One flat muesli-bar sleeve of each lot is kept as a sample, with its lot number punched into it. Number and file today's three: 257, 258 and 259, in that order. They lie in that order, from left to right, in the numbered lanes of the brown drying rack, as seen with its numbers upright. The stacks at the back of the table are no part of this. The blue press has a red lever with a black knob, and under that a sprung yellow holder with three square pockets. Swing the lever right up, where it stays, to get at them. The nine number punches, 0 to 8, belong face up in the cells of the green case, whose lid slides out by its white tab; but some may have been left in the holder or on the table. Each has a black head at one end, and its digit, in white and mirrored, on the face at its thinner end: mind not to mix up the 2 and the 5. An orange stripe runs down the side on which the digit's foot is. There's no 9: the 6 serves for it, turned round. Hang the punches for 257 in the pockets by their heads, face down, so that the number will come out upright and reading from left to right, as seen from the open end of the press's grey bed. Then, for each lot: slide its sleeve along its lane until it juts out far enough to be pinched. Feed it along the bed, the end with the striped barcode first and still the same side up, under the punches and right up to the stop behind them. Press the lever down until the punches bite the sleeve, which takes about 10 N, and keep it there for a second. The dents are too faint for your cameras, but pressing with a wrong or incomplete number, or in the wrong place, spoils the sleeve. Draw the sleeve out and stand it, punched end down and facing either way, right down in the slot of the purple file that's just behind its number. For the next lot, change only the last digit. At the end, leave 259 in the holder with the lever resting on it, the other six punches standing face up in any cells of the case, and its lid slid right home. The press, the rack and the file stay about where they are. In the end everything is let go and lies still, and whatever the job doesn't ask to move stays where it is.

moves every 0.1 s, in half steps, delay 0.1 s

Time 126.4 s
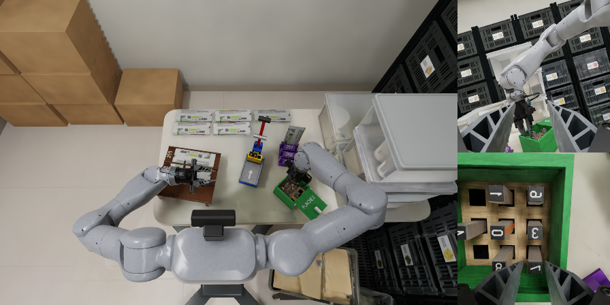C561 R576788367495600500432496574021e602686302 L486735350597478492498526403033e382724294

hold
R502476498
R502450498
R521458481500500496500
R540482456502500492500
R530498462
R509500483
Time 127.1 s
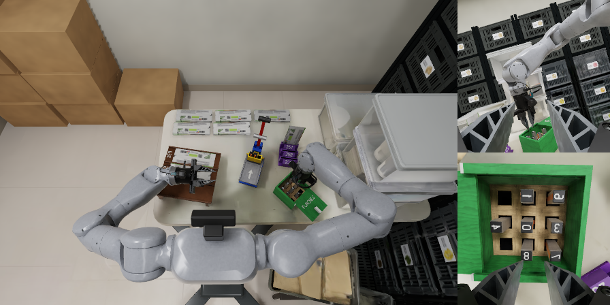C561 R581782361499600500432499574021e604685297 L486735350597478492498526403033e382724294

hold
hold
hold
R502506500
R502514500
R500520500
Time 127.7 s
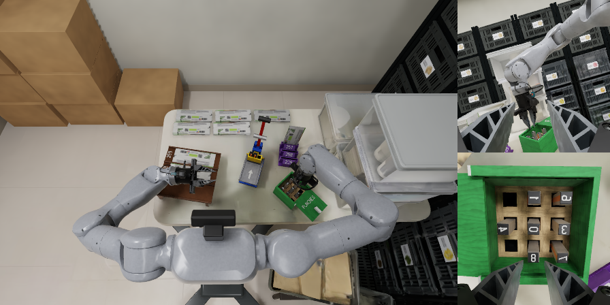C561 R581783360499600500433499574021e605685295 L486735350597478492498526403033e382724294

R500522500
R500520500
R502520498
R502518498
R502518498
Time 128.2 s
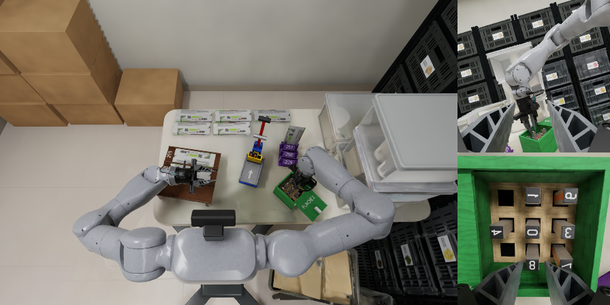C561 R581787361499600500433499574021e604686297 L486735350597478492498526403033e382724294

R500512498
R500506498
hold
hold
R500502500500498500480
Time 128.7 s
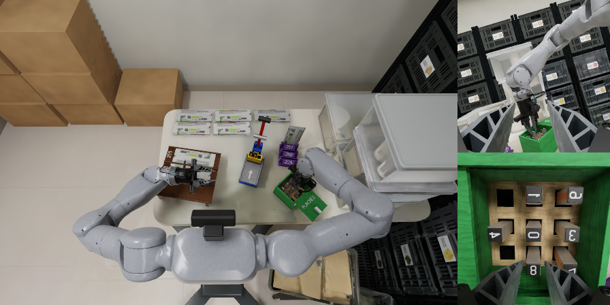C561 R581789360499600500433499574021e604686297 L486735350597478492498526403033e382724294

R500502500500498500480
R500502500500498500488
R500502500500500500488
R500494502500500500488
R502486502
R502476502
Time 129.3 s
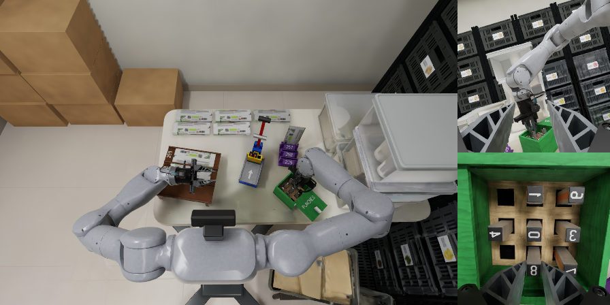C561 R581789360499600500432500573014e604686297 L486735350597478492498526403033e382724294

R500472504
R498470504
R498468504
R496464502
R492462502
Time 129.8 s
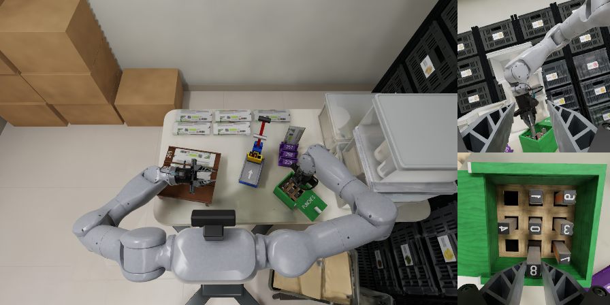C561 R582782360499600499432500573014e605685295 L486735350597478492498526403033e382724294

R494450502
R496440504
R492420502500504504490
R486404499498508506490
R451442491493526514490
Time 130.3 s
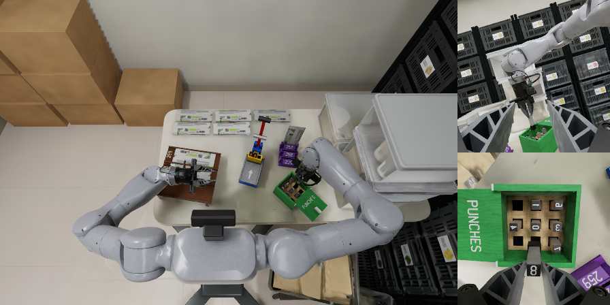C561 R580768359498600497434501575014e606684292 L486735350597478492498526403033e382724294

R419488480485542523490
R414510470475542527490
R420510470474540529490
R431504476472538530490
R435498477472536532490
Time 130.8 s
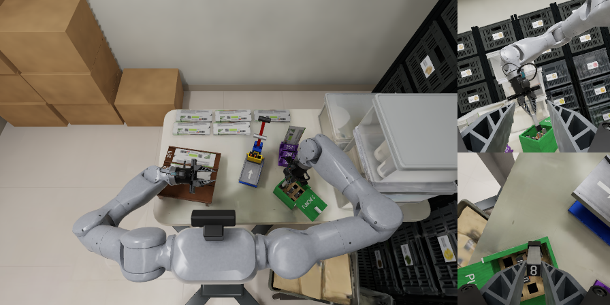C561 R561764353472595485464504593014e605683294 L486735350597478492498526403033e382724294

R439492481472536532490
R443488483470534532490
R447482487468532532490e495498516
R449480489466532532490e495498516
R454476492464530532490
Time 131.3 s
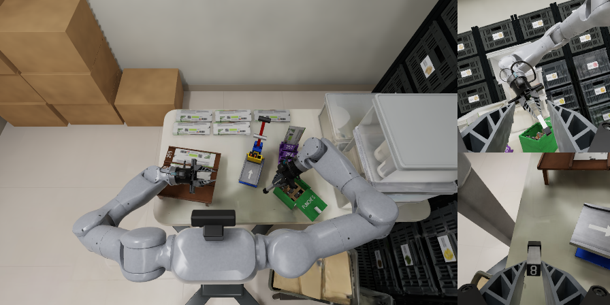C561 R544760348439575474490525596014e604684296 L486735350597478492498526403033e382724294

R454474494464528532490
R456476492462528530490
R456474492460526530490
R458472494458526530490
R458472496458526530490
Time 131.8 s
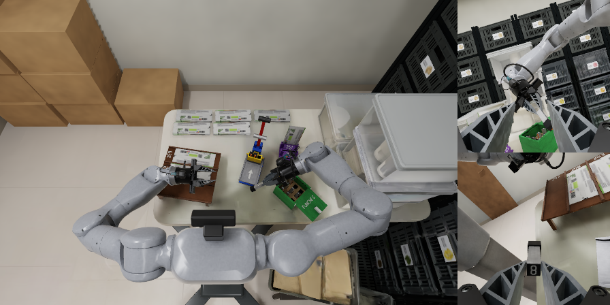C561 R532752348414543474503556583014e604687299 L486735350597478492498526403033e382724294

R458470496457524528490
R458468498455524526490
R458466500453524527490
R460466500453522525490
R460466500453522525490
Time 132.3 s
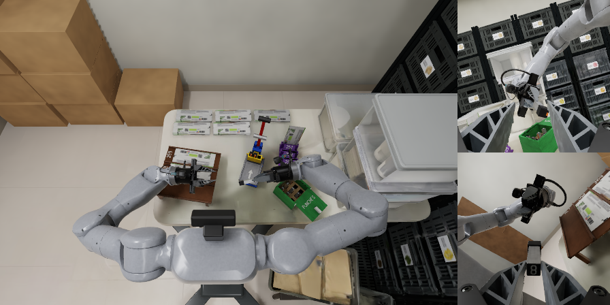C561 R521743349402511485501584553014e603690299 L486735350597478492498526403033e382724294

R458462502453524525490
R446472499465516518490
R434478496479508511490
R440486495490502505490
R454490494
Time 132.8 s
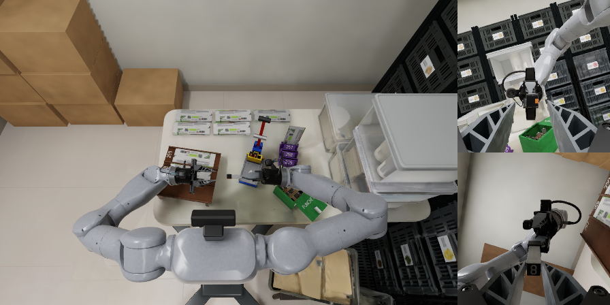C561 R506736350400494499494597525014e604691299 L486735350597478492498526403033e382724294

R476494499
R490494499
R498496502
R500496502
R500496502
R500496502
R500496502
R500496502
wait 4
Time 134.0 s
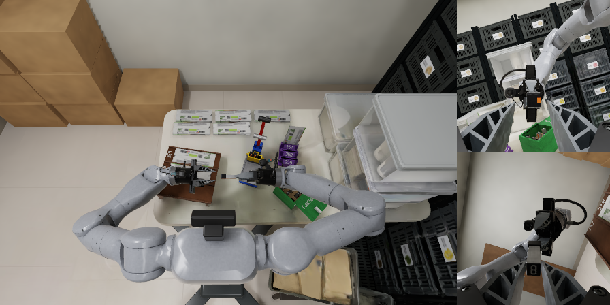C561 R503735349400493499493596525014e603692300 L486735350597478493498526403033e382724294

L510500497
L522500495
L530496492
L530494492
L522494495
L516496497
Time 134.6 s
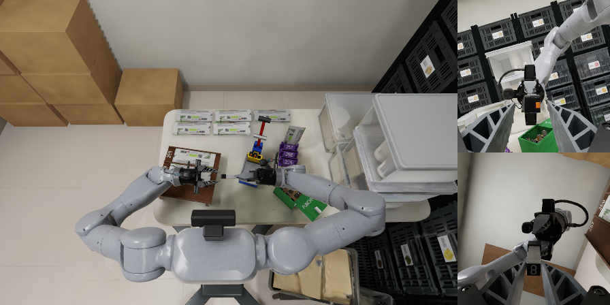C561 R504735349400493499493596526014e603692300 L491735349597478493499526403033e383726294

L510498499
L506498498
hold
hold
L502500500500500502467
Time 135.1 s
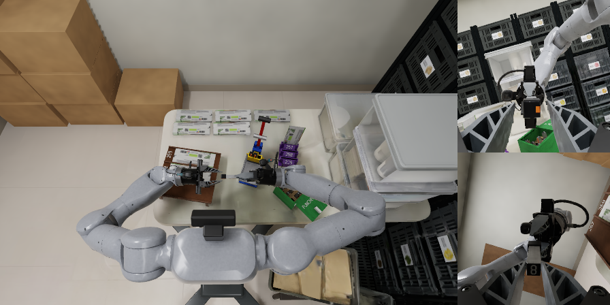C561 R504735349400493499493596526014e603692300 L492734349597478493499526403033e384726295

L502500500500500502467
L500498500500500500481
L500500500500500500483
L500500500500500500483
L500500500500500500483
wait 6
R500500500500500500514
R500500500500500500512
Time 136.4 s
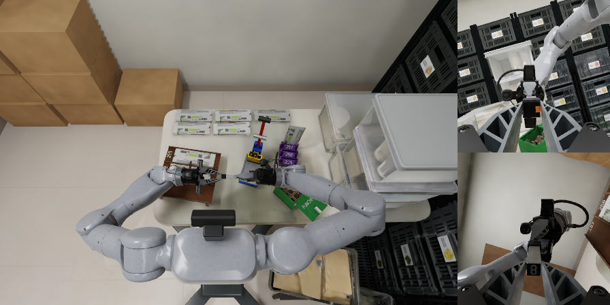C561 R504735349400493499493596526014e603692300 L492734349597479493498526403018e383726295

R500500500500500500509
hold
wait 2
R522502501
R544504500
R556506503 L503502512501498510490
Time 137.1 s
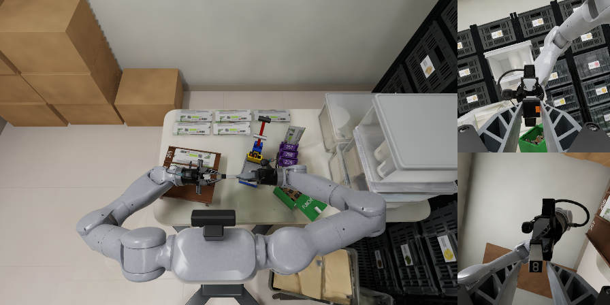C561 R506735349400493498493596526025e603692299 L492734349597479493498526403018e384726296

R558506503 L505504524499498522490
R524530495513502483500 L538506546498498540490
R487556487526504469500 L570510566497498554490
R463560482534502462500 L584500574501500556490
R459562486534502460500 L582500578503502556490
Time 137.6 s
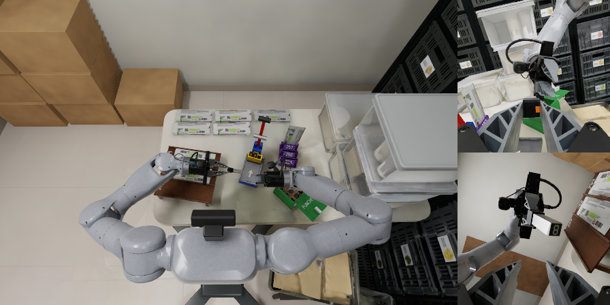C561 R511744348400509501508592538025e605691294 L501739360599513495493520402018e387722305

R454556498536502462500 L578500580503504556490e590476615
R448554507536500464500 L578500576503504558490e606460617
R441550519536498464500 L576498570505504556490
R437546527538498462500 L572500564505506558490
R436538533538498462500 L565504555505508560490
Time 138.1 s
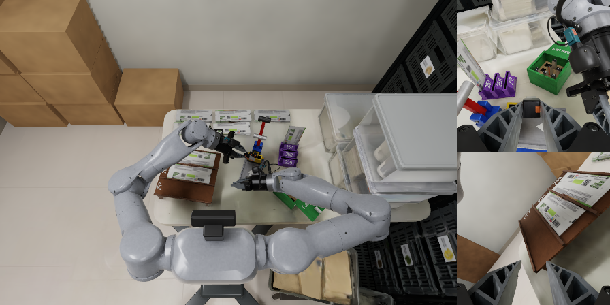C561 R500760351410542512540566563025e604690298 L519743379578562494481514403018e412712332

R434534538538496462500 L565502547507508560490
R436528541538494462500 L558504537507506560490
R436524541536494462500 L556506531507506560490
R440520543536494462500 L541520522504504544490
R442520541536492460500 L529532512505502526490
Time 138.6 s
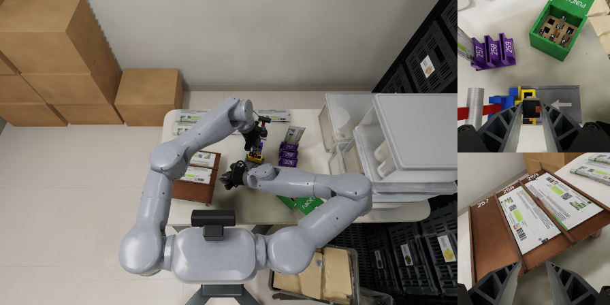C561 R487769364430565531557524579025e594689315 L532745388537593493470504405018e449690343

R455528526527494473500 L508534508503500512490
R469538514515494485500e458522538 L504524500
R488538503506498492500e479526517 L500516498
R494528498 L500508498
R498514496
